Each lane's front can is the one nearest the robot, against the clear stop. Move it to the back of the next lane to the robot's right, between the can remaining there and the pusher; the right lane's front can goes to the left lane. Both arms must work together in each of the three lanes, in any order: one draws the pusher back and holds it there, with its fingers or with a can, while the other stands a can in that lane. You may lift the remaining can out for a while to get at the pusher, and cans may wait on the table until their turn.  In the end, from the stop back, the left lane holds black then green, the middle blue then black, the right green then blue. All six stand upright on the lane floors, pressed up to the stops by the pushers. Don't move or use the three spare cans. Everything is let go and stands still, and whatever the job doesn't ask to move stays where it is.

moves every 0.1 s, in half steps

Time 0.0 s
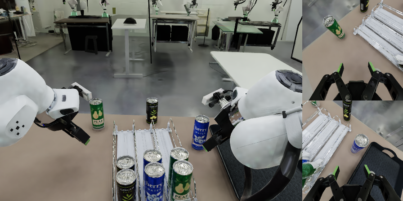C528 R554616389482585550580484558083e600508264 L442616392519587546583511445083e393507269

R500482500496504499479 L500482500496496499478
R500462500492508500479 L500464500493490498478
R500428500487514500481 L500432500487484500481
R501412498484518501491 L499418496483480499490
R491424490481518499500 L503424489483480499500
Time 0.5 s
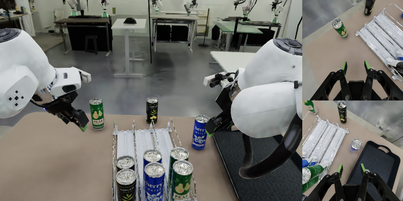C528 R554604389485589544586489551062e600508257 L443604392516590540588505453061e392507263

R479444487481516499500 L504440480485482498500
R465478481479520500500 L510474470483478499500
R463494480477524501500 L512488469479474498500
R456504478477522499500 L516500462477472499500
R453502476477522501500 L518500457478472496500
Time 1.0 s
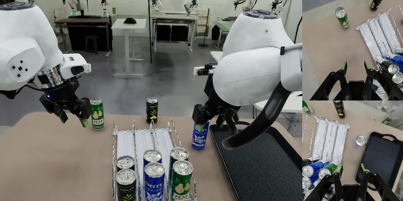C528 R544597383492596526595499533062e597508260 L446597383510596524597496477061e393507260

R451500475477522501500 L520500450478474496500
R450502473477522501500 L520500448478474496500
R450504473477522501500 L519500451479472498500
R450502473477522501500 L519500452479472498500
R450500473477522501500 L519500451478474496500
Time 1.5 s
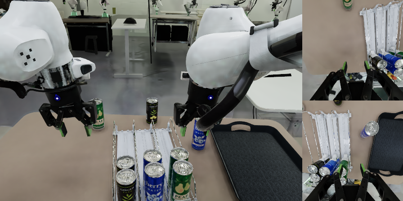C528 R532599375495600506599504512062e593508269 L451598370509599506600491504061e394508259

R448500474479522500500 L519500452478474496500
R451502475479522500500 L521502452478472496500
R450502473477522501500 L523500451478472496500
R450502473477522501500 L521500452478474496500
R448500474478522503500 L519500452478474496500
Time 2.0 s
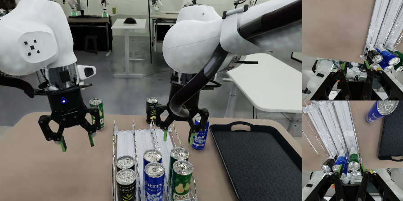C528 R520600368495599489600505492062e590509278 L455598358512599490595491529061e394508259

R450500471478522503500 L521502452478472496500
R455500474479520500500 L520502454480474498500
R471500486487512500500 L512500471489486499500
R474500489490510501500 L510498476491488498500
R475498485488512502500 L511500474489484497500
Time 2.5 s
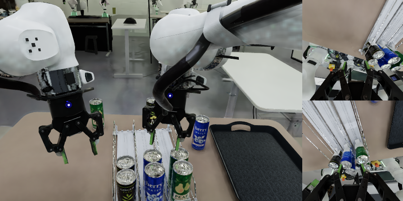C528 R510600362490596474597503474062e587511286 L460599347517596477587496549061e394508258

R473500485488510502500 L510502472489486497500
R476500490492508500500 L508500479491490498500
R488498493496506499500 L504498486496494499500
R489498493496504499500 L505498490496494499500
R488500493494504500500 L507500488496494499500
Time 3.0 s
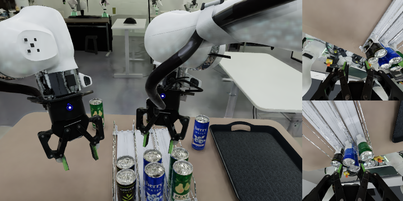C528 R505600360489594468595501468062e586511289 L461599343520594473583499556061e394508257

R486500494494506502500 L506500486495494497500
R484498494494506502500 L506500486495492497500
R487498491494506500500 L504498486494492500500
R490500495 L502498493
R496500499
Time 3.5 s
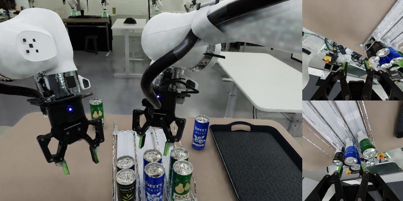C528 R503601358487593465593499464062e585512291 L462599340522593470580501560061e394508257

hold
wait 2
R495514497
R491530497
R491544498
R496546501
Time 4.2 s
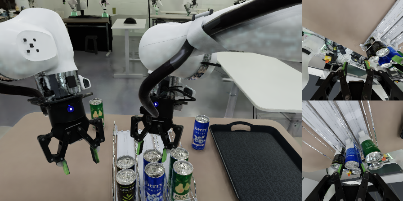C528 R501607358487592464593499464062e584513292 L462599340522593470580501560061e394508257

R501532502
R501522502
R499510502502500501460
R499506502502500501460
R500502500502500501460
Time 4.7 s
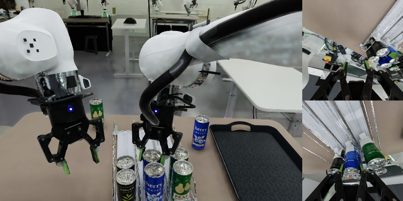C528 R502611358487593465593500464052e584513293 L462599340522593470580501560061e394508257

R499502498500500500460
R500502500500500500460
R500502500500500500460
R498492513500502500490
R495482526500506500490
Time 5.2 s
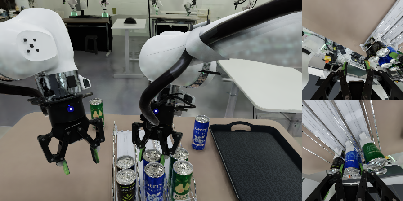C528 R501611359486593465593500463052e584513293 L462599340522593470580501560061e394508257

R494484548500512500490
R493490559500516500490
R491498559500524500490
R492498557502530499490
R492494557502532501490 L517504501
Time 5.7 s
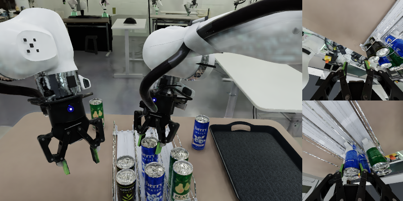C528 R500609371480593468584499447052e583516299 L462599340522593470580501560061e394508257

R492494557502532501490 L534506502
R491496561502530501490 L550510506
R492498563502530499490 L552510507
R491498561500532500490 L552510507
R491496559502530501490 L550508506
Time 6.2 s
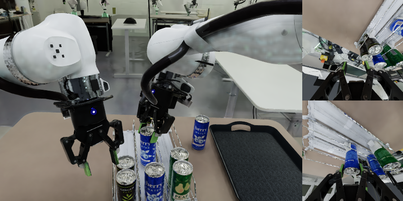C528 R498609386471593475563499422052e582519305 L475601341522593469580501560061e398507264

R495496539502518501490 L531504505
R495496531502514499490 L525504505
R495496533500516500490 L524504503
R494496537502516501490 L528506502
R497496530502514501490 L522504504
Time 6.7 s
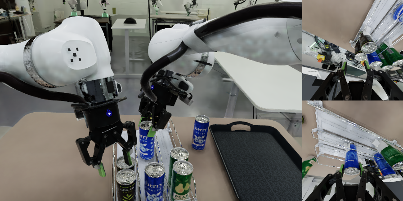C528 R496609393468593480551499414052e581520308 L482602342522593469580501560061e400507269

R497496518502508499490 L511502503
R499496517502506499490 L511502501
R498496520502508499490 L511502501
R499496523502508501490 L513502502
R498496521502508499490 L513504502
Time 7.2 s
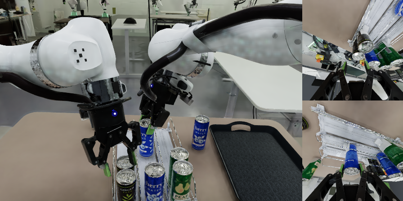C528 R496609397467593483545499411052e581521308 L485603343522593469580501560061e401507271

R498496521500508500490 L511504503
R498496515 L507502502
R498496509
R499496504
R499496504
R499496504
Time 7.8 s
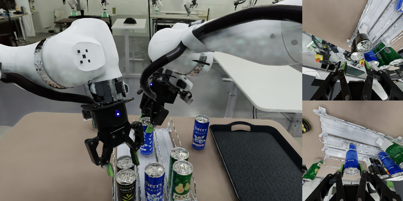C528 R496609398466593483543499410052e580522309 L486603343522593469580501560061e401507272

R501498504
hold
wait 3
L505516503501500498500
L510532505
L510548505
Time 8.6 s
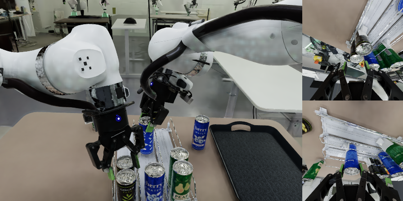C528 R496609399466593484543500410052e580522309 L487608344522593471580500561061e402507273

L509550503
L505540503
L504530499
L504514499
L504506499
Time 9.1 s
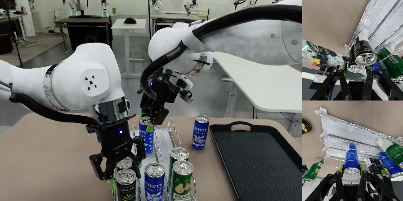C528 R496609399466593484543500410052e580522309 L487616344523593470580500560061e404507277

L504502501500502500460
L502502501500502500460
L502502501500500500460
L502502501500500500460
L502502501500500500460
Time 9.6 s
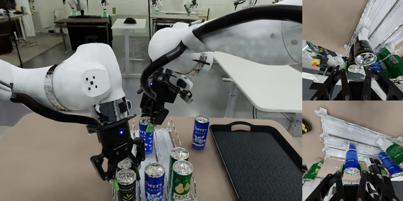C528 R496609399466593484543500410052e580522309 L488616344522593470580500560052e404507277

L502502501500500500460
L502482501
L501464502
L500436500
L496424499
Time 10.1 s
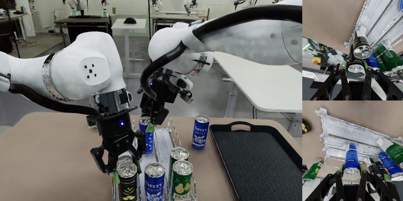C528 R496609399466593484543500410052e580522309 L488608344522593471580500560052e403507275

L496430499
L496434501
L497432503
L496422501
L496450499
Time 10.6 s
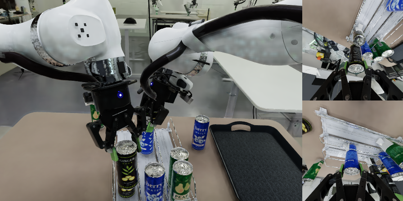C528 R496609399466593484543500410052e580522309 L488592344522593471580500560052e401507271

L496452499
L496444501
L497432503
L499456519500488500490
L509484537498476499490
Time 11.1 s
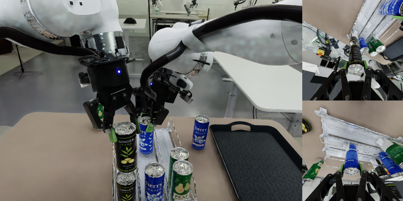C528 R496609399466593484543500410052e580522309 L488579347524593472576500565052e400507270

L516494552498472499490
L516494552498470499490
L519496549500468500490
L520498546500466500490
L528500538500466500490
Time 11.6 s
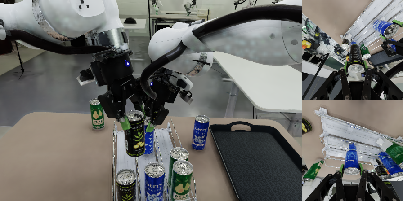C528 R496609399466593484543500410052e580522310 L493580361532593480552500585052e402507276

L533504534500464500490
L539506524500464500490
L539508520500464500490
L536516514502470499490
L531524512502474499490
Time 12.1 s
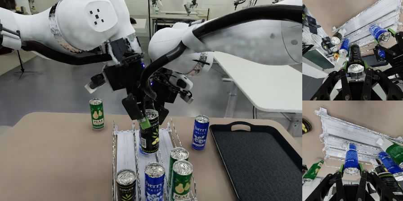C528 R496609399466593484543500410052e580522310 L503583367537593491523500597052e405508280

L516546504500486500490
L502562501
L498570501
L502540499
L503538497
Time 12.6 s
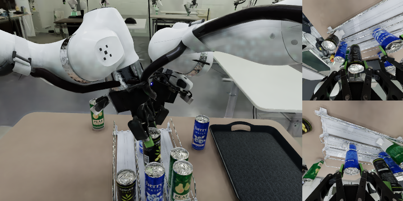C528 R496609399466593484543500410052e580522310 L504598367536593493520500598052e406508283

L499548498
L502572499
L504546501
L504526501
L499524498
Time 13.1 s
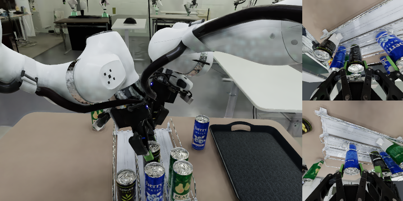C528 R496609399466593484543500410052e580522310 L504610367536593493520500598052e408509287

L499534498
L502530499
R500480500 L504506499
R500460500
R499434498
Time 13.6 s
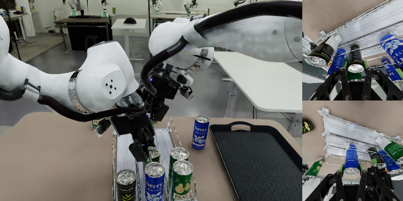C528 R496606399466593484543500410052e581522309 L504616367537593493520500598052e409510289

R501426498
R502432499
R502436501
R505436496
R504450493
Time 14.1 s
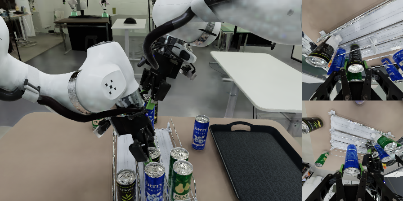C528 R496586399466593484543500410052e582520306 L504616367537593493520500598052e409509289

R528478489
R548506488
R562512485 L497492505
R556508483 L498484515
R549510477 L496484537
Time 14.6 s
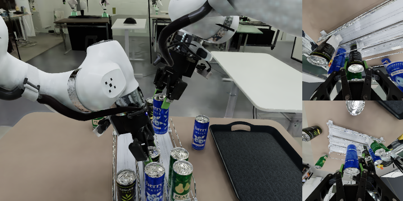C528 R509586397467593484543500410052e586516300 L504614367537593492520501598052e409510289

R549514475 L493490554
R534508452 L492498571
R517502432 L492498578
R509502420 L493496580
R508502450 L495496554
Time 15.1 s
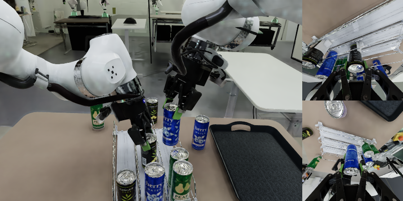C528 R515587383467593484543500410052e590510287 L502614383537593492520501598052e410513299

R486500460 L495496554
R461496455 L493496561
R450494438 L491496582
R472494456 L495496560
R476494470 L497496539
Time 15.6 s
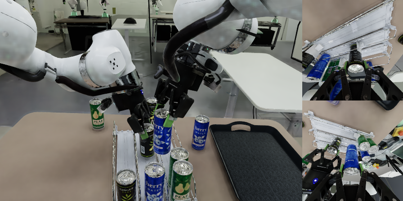C528 R508585373466593484543500410052e591509280 L500614396537593492520501598052e412517308

R469496472 L497496530
R454500459 L498496528
R459506460 L499496519
R482532480 L500496506
R496552495 L500496506
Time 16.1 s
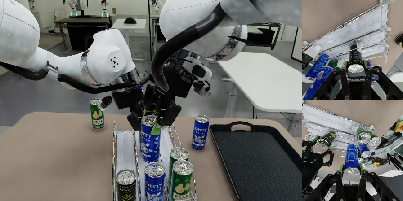C528 R500589366467593484543500410052e590509279 L500614399537593492520501598052e412518310

R502568501 L500496506
R499570498 L500496506
R498570494 L500496506
R498548494 L501498504
R499536496
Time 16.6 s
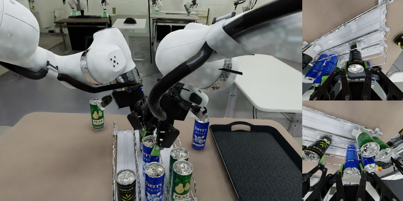C528 R500605366466593484543500410052e588510282 L500614400537593492520500598052e412518310

R499530498
R499534496
R497532497
R497512497
R499502496
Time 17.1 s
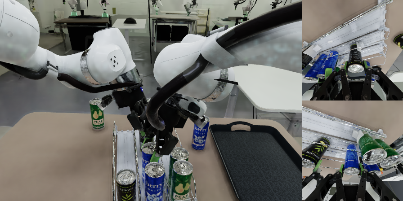C528 R500611367466593484543500410052e587510284 L500614400537593492520500598052e412518310

R501500496500500500516
R501500496500500500516
R501502496500502500516
R501502496500500500509
R501486498
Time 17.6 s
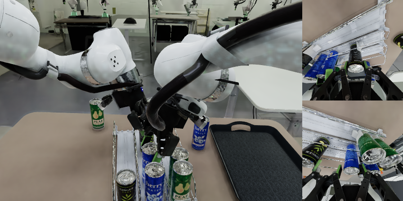C528 R500610366466593484543500410068e587510284 L500614400537593493520500598052e412518310

R500470500
R501470498
R503480497
R504486499
R504482499
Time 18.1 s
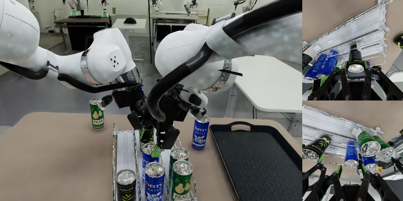C528 R499605366466593484543500410068e588509282 L500614400537593493520500598052e412518310

R506482498
R504486499
R502488499
R503486497
R503488497
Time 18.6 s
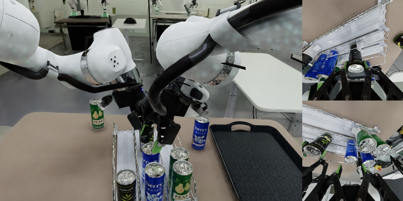C528 R499600365466593484543500410068e589509280 L500614400537593493520500598052e412518310

R504494499
hold
R502502501
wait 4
R504502478
R505504455
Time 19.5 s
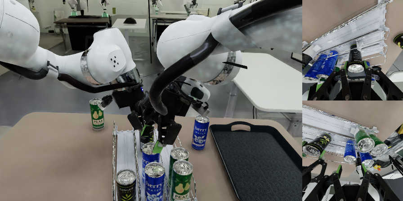C528 R500600363467593483543499410068e589509279 L500614400537593493520500598052e412518310

R507504439
R505502448
R505506461
R503506470
R503504474
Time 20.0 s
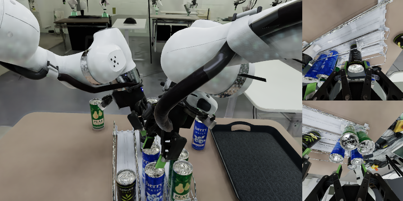C528 R502601352467593484543499410068e592508269 L500614400537593493520500598052e412518310

R502502479
R501502483
R501502489
R501502489
R500502487
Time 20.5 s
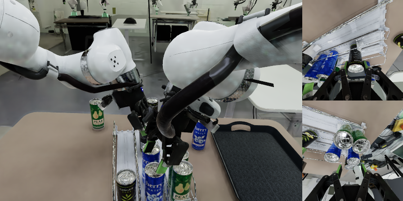C528 R502601348467593484543499410068e593508266 L500614400537593493520500598052e412518310

R501502483
R500500485
R500500494
hold
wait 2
R498520501
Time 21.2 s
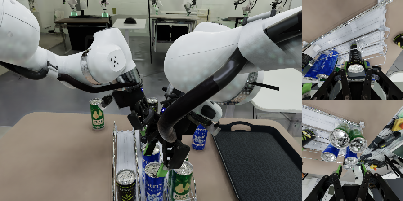C528 R502601346466593484543500410068e594508264 L500614400537593493520500598052e412518310

R497536503501502502500
R497544503
R498538501
R498524499
R498518499
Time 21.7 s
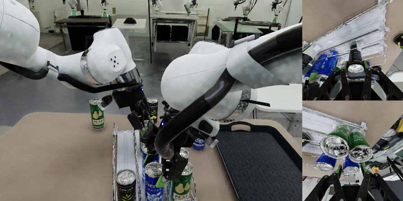C528 R502611346466593484542500409068e593508267 L500614400537593493520500598052e412518310

R498508501500500500460
R500502500500500500460
R498500501500500500460 L499500490500512500490
R498500501500500500460 L501500481500524500490
R500500500500500500460 L501498475500530500490
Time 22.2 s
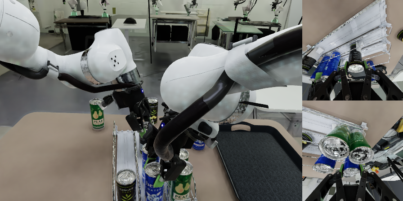C528 R502611346466593484542500409053e593508267 L500614397536593489531500595052e412518310

R500500500500500500460 L503498474500534500490
R500480500500500500460 L503498474498536501490
R500462500 L501498475499536502490
R501436498 L500498479501532502490
R503426497 L500500479500528500490
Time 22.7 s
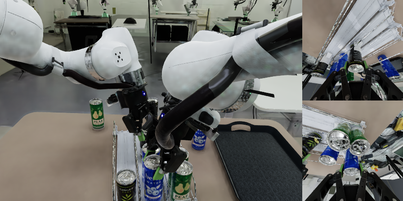C528 R501603346466593484542500409053e594508265 L501614390530593478560500580052e413519312

R504430499 L501500483500524500490
R502432501 L500500485500522500490
R502432501 L500500485501522502490
R504424499 L499500484499522502490
R505450496 L500500492501514502490
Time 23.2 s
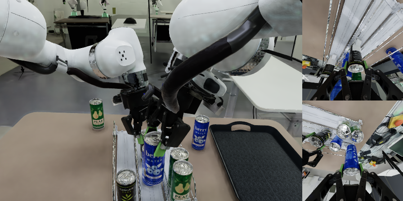C528 R502585346466593484542500409053e596508261 L501614386525593472575500566052e413520313

R504452499 L500500487501514502490
R502444501 L500500479501518502490
R502428501 L501498475501518502490
R522448504 L502498464500508500490
R538474509 L502498451
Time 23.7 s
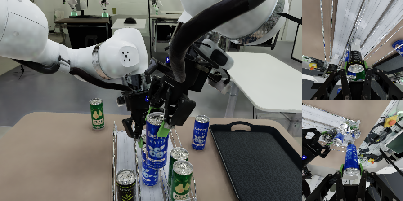C528 R504573347466593484542500409053e597508259 L502614379522592469582500557052e414519311

R551492518 L502500439
R555496517 L502500439
R555502515 L504502443
R555500515 L504502443
R555500515 L502502451
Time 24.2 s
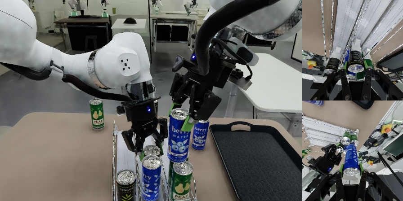C528 R516573352466593484542500409053e599508257 L504614366522593469582499557052e412514302

R557500516 L502502460
R557502516 L500506473
R555500515 L500510479
R553506515 L498506488
R551510518 L498502494
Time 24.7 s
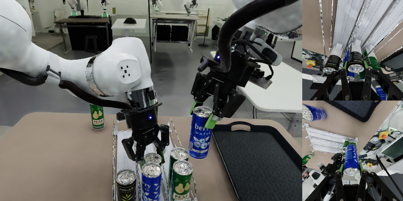C528 R532575357466593484542500409053e600508257 L504615359522593469582499557052e412513298

R550518520 L498498499501500502514
R546520522 L499500498501500502510
R542526521 L498500499501500502510
R540528523 L497502497
R540528523 L494484495
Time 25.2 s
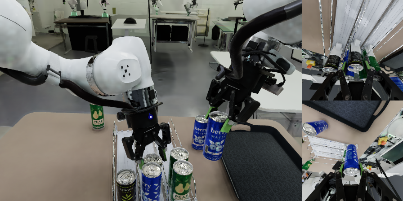C528 R542581362466593484542500409053e601508259 L505615359522593470582499557062e412513298

R540528523 L494466495
R535524519 L497440497
R527518515 L495432497
R515506508 L497456497
R505500503 L514480498
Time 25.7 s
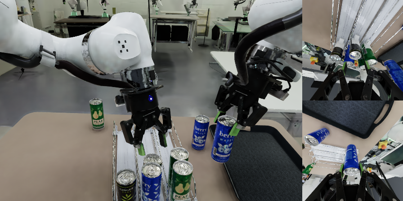C528 R550587367466593484542500409053e601508262 L505602359522593470582499557062e411511294

L532494501
L550496506
L546502507
L528506504
L524504503
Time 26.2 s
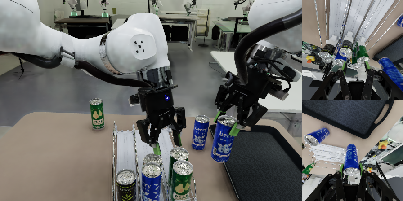C528 R550587367466593484542500409053e601508262 L515602360522593469582499557062e415514301

L522502504
L527504500
L521506502
L511502503
L509502502
